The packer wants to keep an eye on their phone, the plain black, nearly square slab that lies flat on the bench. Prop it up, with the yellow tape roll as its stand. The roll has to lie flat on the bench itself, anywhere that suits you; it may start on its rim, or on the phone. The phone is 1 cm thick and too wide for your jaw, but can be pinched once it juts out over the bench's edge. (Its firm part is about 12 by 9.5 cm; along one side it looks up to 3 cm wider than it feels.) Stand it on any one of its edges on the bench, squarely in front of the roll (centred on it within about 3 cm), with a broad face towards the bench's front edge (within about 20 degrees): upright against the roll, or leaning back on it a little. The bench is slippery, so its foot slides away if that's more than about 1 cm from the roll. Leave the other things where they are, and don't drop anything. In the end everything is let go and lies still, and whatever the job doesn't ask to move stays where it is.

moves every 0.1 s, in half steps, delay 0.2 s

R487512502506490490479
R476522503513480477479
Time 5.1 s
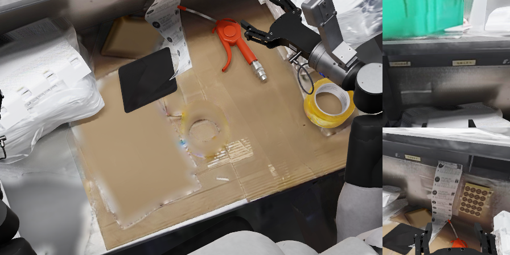C572 R532695374433525569571497570070e583724262 L400697331465527590593502536071e453723211

R470532504516476472486
R469532503516476472500
R469534503514476471500
R470532504516476472500
R470528504516476472500
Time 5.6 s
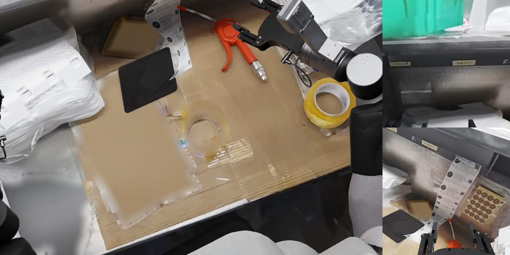C572 R525701374426532559553473580051e591721267 L400697331465527590593502536071e453723211

R470530504516476472500
R469528506516476472500
R469530506515476474500
R469528506516476472500
R472528505516476472500
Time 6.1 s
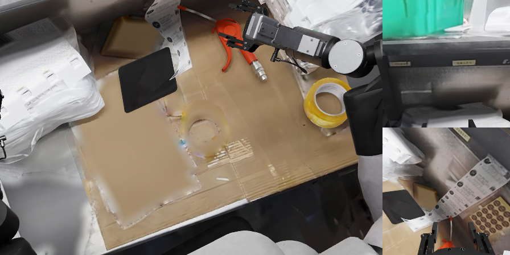C572 R517708375423542549526451583051e598715277 L400697331465527590593502536071e453723211

R470526504516476472500
R471528507516476472500
R469526506517476473500
R471526507517476473500e511462550
R470526504515476474500e509460551
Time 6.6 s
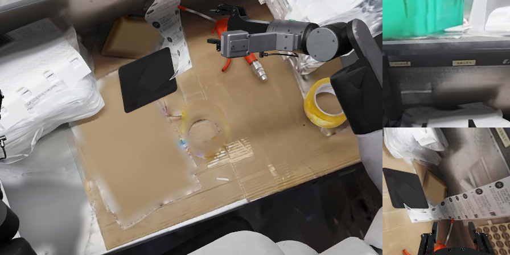C572 R509715376426555540495437577051e601709288 L400697331465527590593502536071e453723211

R473526508516476472500
R471524507516476472500
R471522507517476473500
R471522507517476473500
R471524507516476475500e481470542
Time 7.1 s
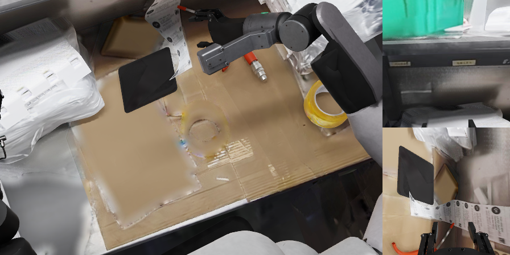C572 R501723377433567533463432563051e599702299 L400697331465527590593502536071e453723211

R467524507516476475500e478468543
R472526510516478472500
R470522509516476472500
R465522506516476475500
R466522504516476475500
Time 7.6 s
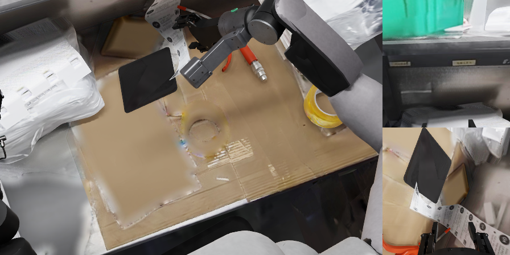C572 R495730378444578530435437542051e593696309 L400697331465527590593502536071e453723211

R467524502515476474500e465472533
R466524504516476475500e463468534
R470522509517476473500
R467524507515476474500
R465524506516476475500
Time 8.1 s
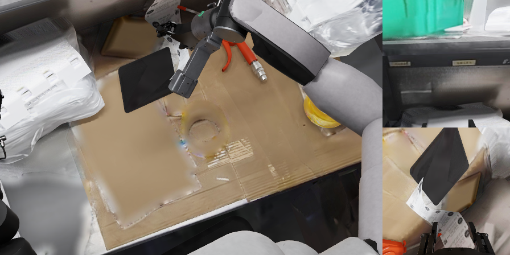C572 R486738379459585531413452515051e581691316 L400697331465527590593502536071e453723211

R466524504516476475500
R467524502515476474500e450474520
R466524504515476474500e448472519
R468522508517476473500
R469522503516478475500
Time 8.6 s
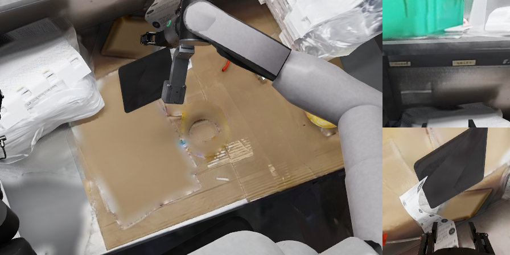C572 R479744381472589537404474490051e569687320 L400697331465527590593502536071e453723211

R472520501512482479500
R478516502509484484500
R487508502505492491500
R490506501504494493500
R492506502505492491500e483482506
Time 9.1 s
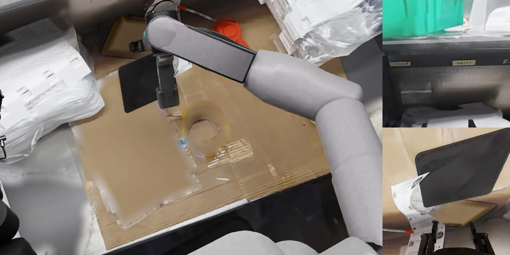C572 R474748381479589541404489476051e560684321 L400697331465527590593502536071e453723211

R488508500506492490500e481482505
R490506506508492490500
R487508502507492492500
R492510502505492491500
R493506501503496495500
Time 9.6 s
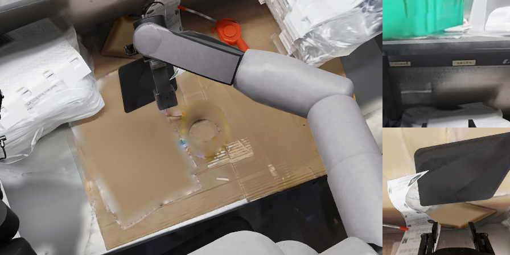C572 R472751382484588544405498469051e555682321 L400697331465527590593502536071e453723211

hold
hold
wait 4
R502504497
R501508494
R502512492498498499500
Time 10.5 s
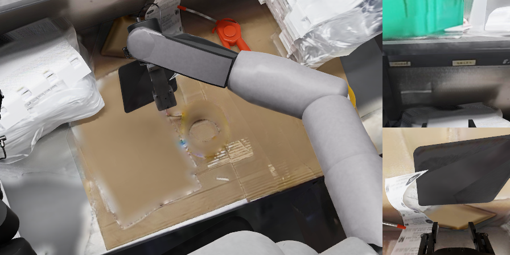C572 R471751382485588545405500468051e554682321 L400697331465527590593502536071e453723211

R504514493
R504514493
R504516493
R502516492500498500500
R502516492
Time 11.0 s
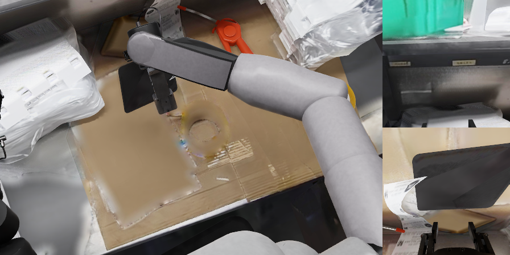C572 R471754380485588545406500467051e554683321 L400697331465527590593502536071e453723211

R504514493
R503514495
R504516497
R504518497
R503518499
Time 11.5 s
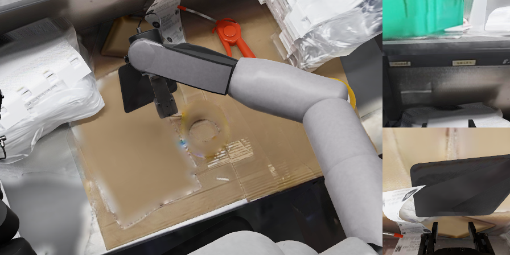C572 R471757379484588545406500466051e554684320 L400697331465527590593502536071e453723211

R499516497e499496502
R499514497e499496502
R500508500
R500506500
R499508497
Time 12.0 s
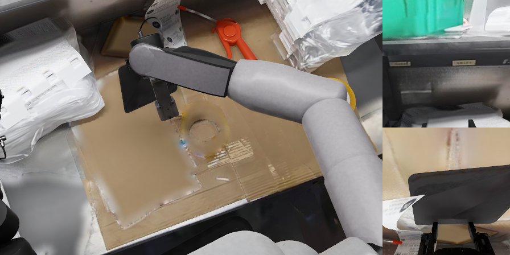C572 R472760379484588545406500466051e554684320 L400697331465527590593502536071e453723211

R499510497
R501510498
R501510498
R501510498
R499510497
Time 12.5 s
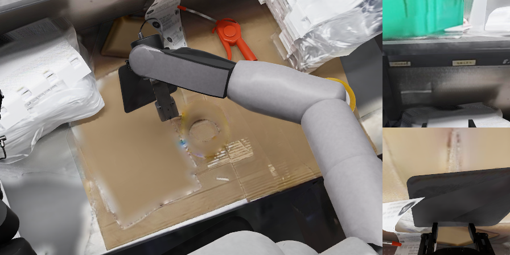C572 R472761379484588545406500466051e554685320 L400697331465527590593502536071e453723211

R500500500
R500500500
hold
hold
hold
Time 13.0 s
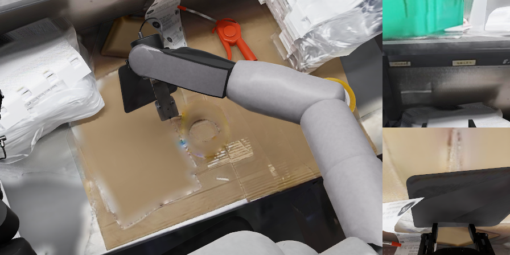C572 R472761380485588545406501466051e554685320 L400697331465527590593502536071e453723211

hold
R503498486
R507494472
R505496466498484499500
R501500466494468499500
R504502468493462496500
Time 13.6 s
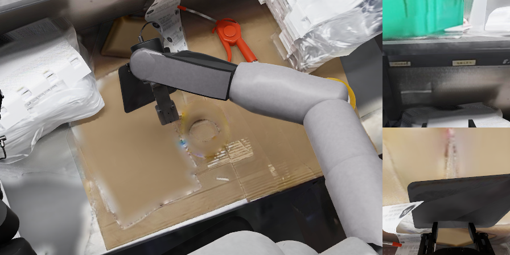C572 R471761374481589542409500459051e557684321 L400697331465527590593502536071e453723211

R504500472496464495500
R505498471496464495500
R508500470494462494500
R511498472496462495500
R513498473497464494500
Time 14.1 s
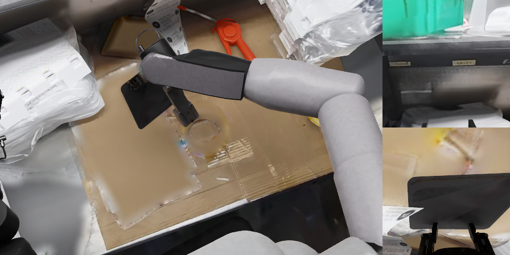C572 R471761365472592529426499432051e562682322 L400697331465527590593502536071e453723211

R529500473496480491500
R541500472494496490500
R546500471491500491500
R545502468491500491500e528482507
R546502471494500490500e526478507
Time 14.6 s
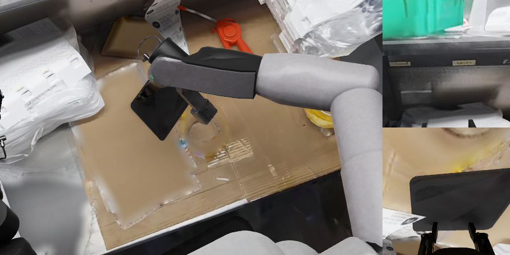C572 R478761357475595520438500422051e567678324 L400697331465527590593502536071e453723211

R547500473495500488500
R546498471494500490500
R544500470493500492500
R547500469493500492500
R547502469492500489500e520474504
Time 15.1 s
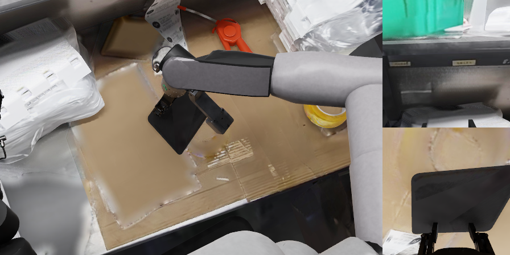C572 R490761348484598512438500422051e574674325 L400697331465527590593502536071e453723211

R547502469492498489500e517470507
R546498475495498488500
R547498473494500490500
R544500470494500490500
R547502469494500490500
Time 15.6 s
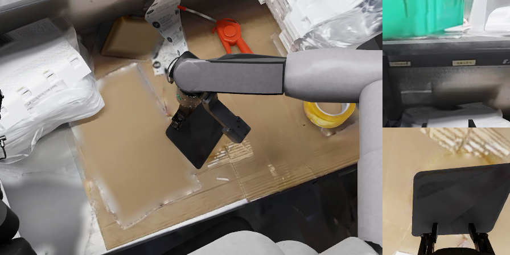C572 R500761340492600506438500422051e578671325 L400697331465527590593502536071e453723211

R545502468493500492500
R547500469495500493500e525478500
R547500469497500494500e528476499
R544498470
R544500470
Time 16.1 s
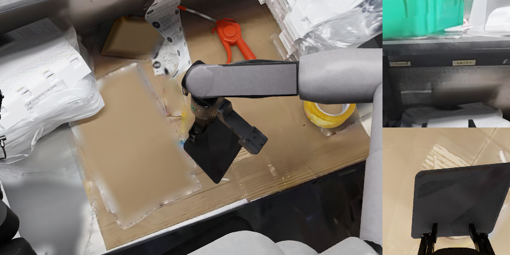C572 R510762332499600501438500422051e584668325 L400697331465527590593502536071e453723211

R545500468
R548502467
R549502465
R547502464
R545502468500506500500
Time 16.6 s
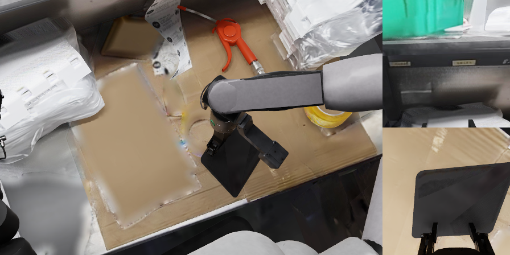C572 R521762324499600501438500421051e593666322 L400697331465527590593502536071e453723211

R542500473500510500500
R530500483500508500500
R526502490498516499500
R527502492498524499500
R528502495500524500500
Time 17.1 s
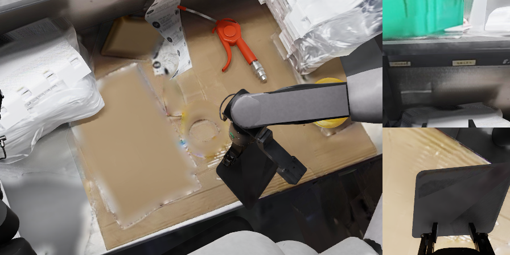C572 R529761319499600501432500427051e602665318 L400697331465527590593502536071e453723211

R518500496500514500500
R515500494499512497500e508488498
R515502494501514498500e505486498
R515500494500512500500
R515498494500512500500
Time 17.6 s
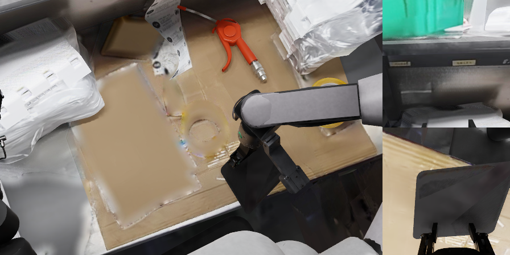C572 R533762318500600501421500438051e606663316 L400697331465527590593502536071e453723211

R514498496500514500500
R514500496500512500500
R511502497500506500500
R506502497
R504500497
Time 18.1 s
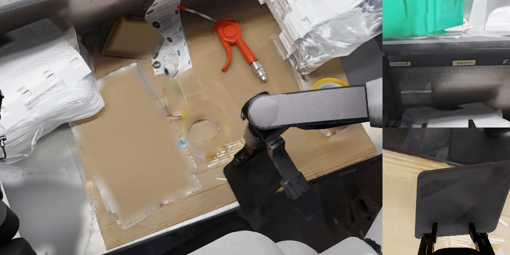C572 R535762317499600501416500446051e608662315 L400697331465527590593502536071e453723211

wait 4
R513500493500516500500
R524500486500530500500
R529502477498530499500
R526502473498526499500
R516500479500514500500
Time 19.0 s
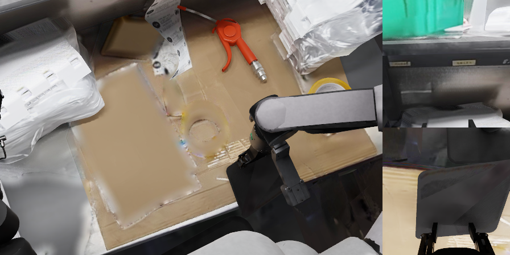C572 R540762314500600501407500463051e612662312 L400697331465527590593502536071e453723211

R509500484
R503474495502504505500
R499448502503506511500
R498456499501508523500
R502478488495508534500
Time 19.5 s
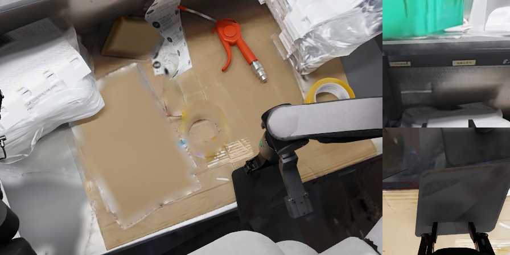C572 R542757311497600501405497468051e618660306 L400697331465527590593502536071e453723211

R513492480491508536500
R515494477491508536500
R516494475490510534500
R517496473490510534500
R516496475490508534500
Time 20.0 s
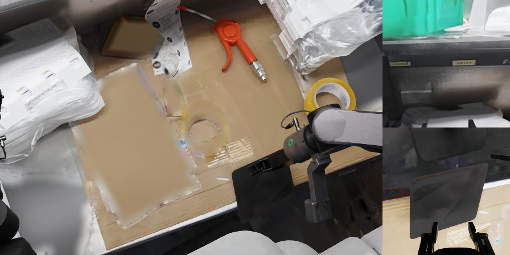C572 R541753306463593496410464474051e631653288 L400697331465527590593502536071e453723211

R520498477490508534500
R519498478490510534500
R520498477490510534500
R519498474490510534500
R520500472490510534500
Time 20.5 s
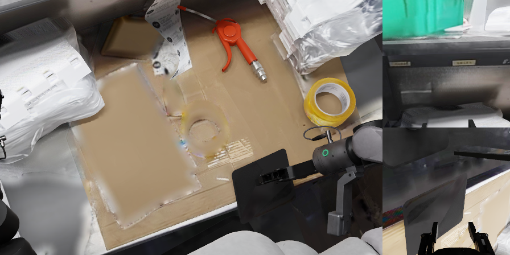C572 R543751300434575493427434483051e637648275 L400697331465527590593502536071e453723211

R521502466493512533500e497484505
R523502463495514534500e494488519
R525504447494514531500
R525506443495516529500
R522508444498520529500
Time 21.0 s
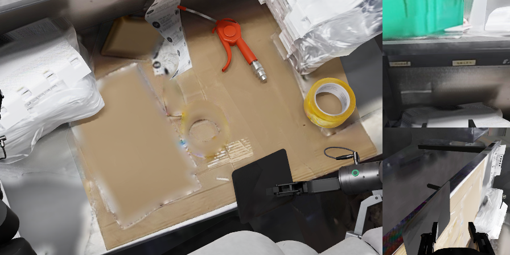C572 R546748292413549499451413493051e636647276 L400697331465527590593502536071e453723211

R523512446499522527500e471542585
R517516452500524525500e459566603
R513522448497522521500
R509526455497526517500
R505526466498528515500
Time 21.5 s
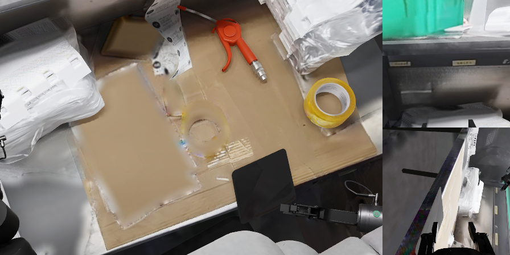C572 R551749284406524523475403498051e631657289 L400697331465527590593502536071e453723211

R498526471499528513500
R502528480500534512500
R509528489502542513500e546556363
R515532494504550514500e547560329
R523534497504554514500e540556309
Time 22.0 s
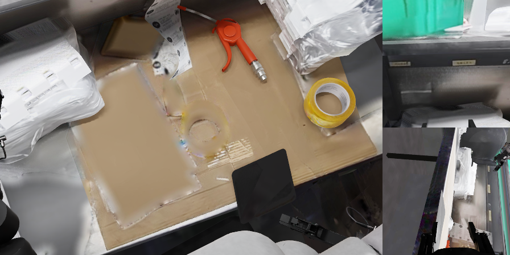C572 R549753280410513542486401501051e628676286 L400697331465527590593502536071e453723211

R534536501504556509500e529546308
R540534502502550505500e516532323
R536530497501542503500e499522353
R523522497501530503500
R507516499501524507500
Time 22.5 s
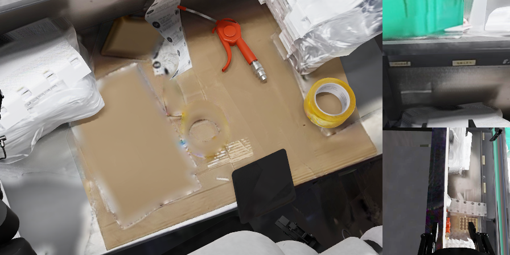C572 R552759280429503571497400501051e631686255 L400697331465527590593502536071e453723211

R503512502502518505500e478516424
R503506502501510503500e487506454
R505504503
hold
hold
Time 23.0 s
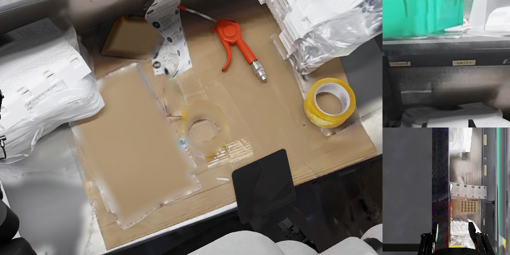C572 R552760280436500577500400501051e628689241 L400697331465527590593502536071e453723211

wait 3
R489500519
R481500535
R482494536
R485494531e495500484
R485498526e495500476
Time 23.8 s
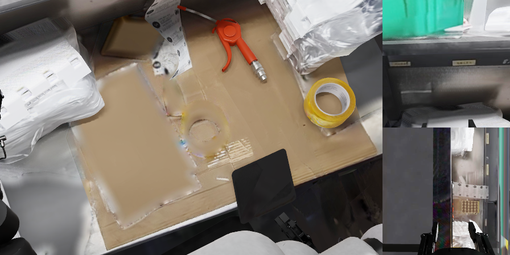C572 R550761285437501577500400501051e628690241 L400697331465527590593502536071e453723211

R492498523
R492498518
R492496514
R492496514e494500485
R492498514e495500481
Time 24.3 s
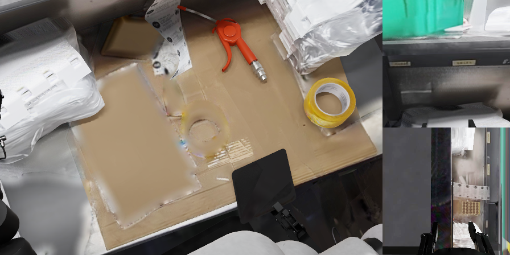C572 R547761290436501577500400501051e627690239 L400697331465527590593502536071e453723211

R497498514
R495496513
R495496509
R497496505
hold
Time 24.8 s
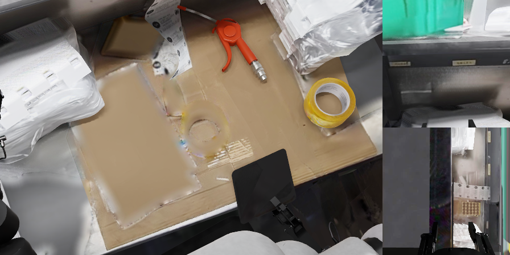C572 R546761292437501577500400501051e627691238 L400697331465527590593502536071e453723211

hold
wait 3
R500500500500500500460
R500500500500500500460
R500500500500500500462
R500500500500500500480
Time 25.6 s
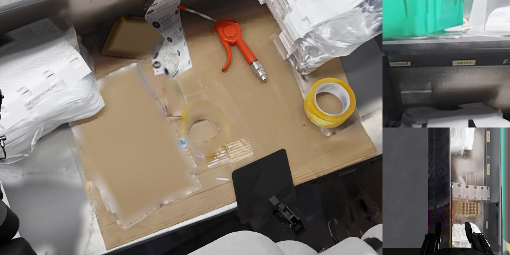C572 R546761292437500577500400501020e627691238 L400697331465527590593502536071e453723211

R500502500500500500491
R500502500500500500491
R501502498500500500491
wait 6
R505476503487492495491
R510450506475484491491
R514442508470478492491
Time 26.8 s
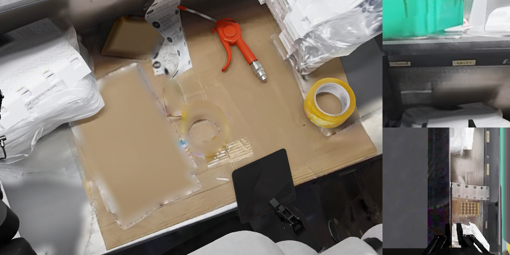C572 R546760293436504576499400504010e629686242 L400697331465527590593502536071e453723211

R508448507469476494491
R509456509470476492491
R507458508469476494491
R505462507466478495491
R501464503464478494491e329440819
